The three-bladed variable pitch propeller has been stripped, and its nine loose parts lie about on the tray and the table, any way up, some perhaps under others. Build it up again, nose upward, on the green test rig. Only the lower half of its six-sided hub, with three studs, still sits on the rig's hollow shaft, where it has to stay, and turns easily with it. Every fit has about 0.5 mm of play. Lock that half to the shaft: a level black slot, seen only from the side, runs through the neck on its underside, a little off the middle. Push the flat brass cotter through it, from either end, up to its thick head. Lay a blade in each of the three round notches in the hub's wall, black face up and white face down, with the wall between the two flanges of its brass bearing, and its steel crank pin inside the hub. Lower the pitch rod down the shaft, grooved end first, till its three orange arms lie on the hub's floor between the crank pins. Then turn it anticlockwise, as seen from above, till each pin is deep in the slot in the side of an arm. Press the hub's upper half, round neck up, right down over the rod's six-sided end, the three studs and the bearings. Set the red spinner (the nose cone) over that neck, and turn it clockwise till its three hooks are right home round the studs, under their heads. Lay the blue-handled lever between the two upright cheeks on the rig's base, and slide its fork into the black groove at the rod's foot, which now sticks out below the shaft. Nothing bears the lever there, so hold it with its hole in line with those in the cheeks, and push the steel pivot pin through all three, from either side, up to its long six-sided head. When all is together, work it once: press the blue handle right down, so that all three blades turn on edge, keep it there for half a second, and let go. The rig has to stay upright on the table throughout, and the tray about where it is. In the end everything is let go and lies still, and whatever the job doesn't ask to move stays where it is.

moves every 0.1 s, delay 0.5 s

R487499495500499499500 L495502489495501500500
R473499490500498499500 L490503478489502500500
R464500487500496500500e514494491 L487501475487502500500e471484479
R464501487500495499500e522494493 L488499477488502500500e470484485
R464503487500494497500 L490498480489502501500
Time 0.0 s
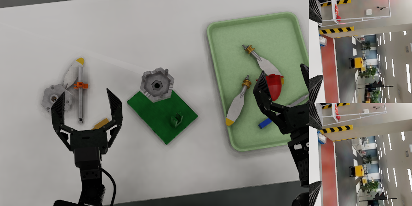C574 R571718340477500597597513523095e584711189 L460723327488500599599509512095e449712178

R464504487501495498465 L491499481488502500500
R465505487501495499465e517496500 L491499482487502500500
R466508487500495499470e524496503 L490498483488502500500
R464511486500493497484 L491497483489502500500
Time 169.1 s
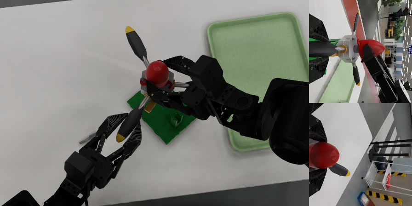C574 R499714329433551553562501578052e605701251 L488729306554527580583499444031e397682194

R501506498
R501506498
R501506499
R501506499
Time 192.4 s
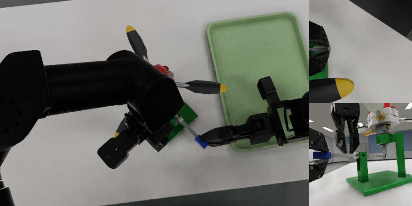C574 R527748296402503481505600493014e610676272 L498751297499600498433501574013e444633277

hold
hold
hold
R501501500
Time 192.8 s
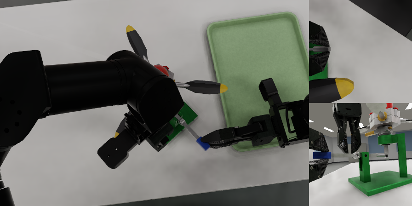C574 R528748295402503481504600493014e611676272 L498751297499600498433501574013e444633277

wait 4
R499500501
R497500503
R495500504
R495500505
R495500505
R495499505
R497499503
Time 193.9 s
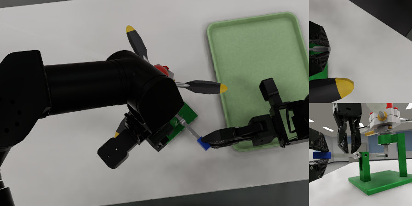C574 R528748296402504481505600493014e611676272 L498751297499600498433501574013e444633277

R499499502
hold
hold
hold
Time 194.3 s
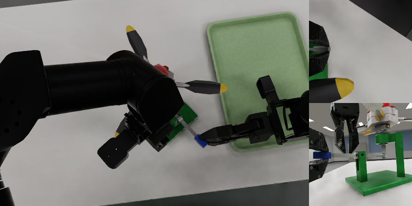C574 R526749297402504481505600493014e609676273 L498751297499600498433501574013e444633277

R498499502 L502500503500501499490
R498499503 L504499505
R498500503 L503499504
R498500503 L503499503501501500490e497509500
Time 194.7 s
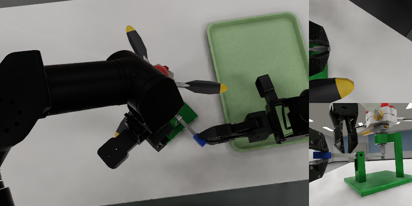C574 R526749297402504481505600493014e608676273 L498751297499600498433501574013e444633277

R498500503 L503500504e496511500
R498499502 L504500503
L502500502
hold
hold
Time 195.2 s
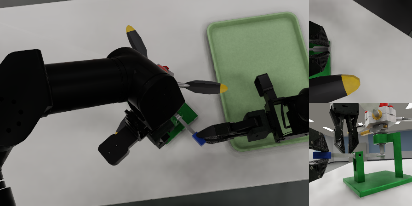C574 R525749298402503481505600493014e607677273 L499751299500600500434500575013e445634277

hold
hold
hold
hold
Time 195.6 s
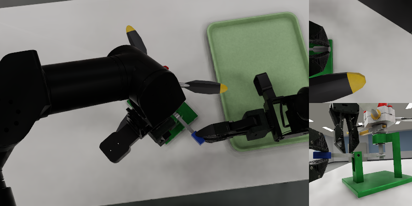C574 R525748299402503481505600493014e607677274 L500751300500600499434501575013e445636278

L502500501
L503500502
L504500503
L505500504e499508500
L505500504e499510500
L507500504
L508499506
L509499507
L505499504e499505500
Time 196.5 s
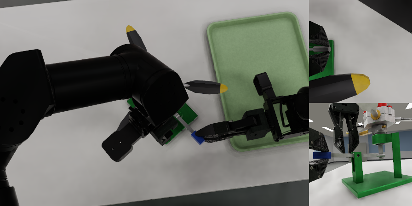C574 R525748299402503481505600493014e607677274 L501751301500600499434500575013e446637278

L504499503e497505500
L505500502
L504499503
L504499503
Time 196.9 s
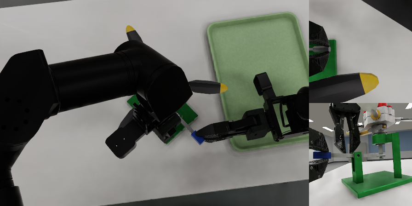C574 R525749299402504481505600493014e607677274 L502751302499600499434501575013e447640278

L504499503
L504499503
L504499503
L504499503
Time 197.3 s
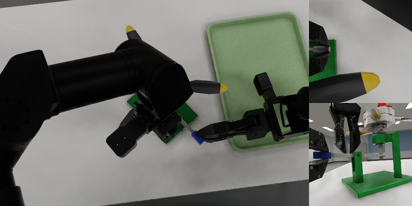C574 R525749299402504481505600493014e607677274 L502751302499600499434501575013e447641278

L504499503
L504499503
L504499503
L504499503
R500500500 L504499503
R499500501 L504499503
R500500501 L504499503
R500499500 L504499503
L504499503
R501499499 L504499502
R501500499 L504499502
R501501499
R501502500
R500502500
hold
